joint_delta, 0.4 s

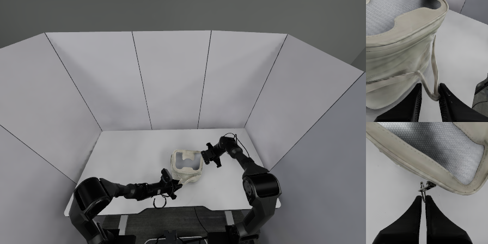R joints 7 100 -70 16 55 -111, 352 -210 131, 15 26 -95, 92 31 23, 4. L joints -47 102 -33 29 -38 -25, 228 -34 91, 33 -80 -50, -85 -48 20, 21. Camera -89 -34 904, 70 -3 -71, -3 -100 1

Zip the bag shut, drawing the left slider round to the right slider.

R525514458407514557496 L518504497559482485487
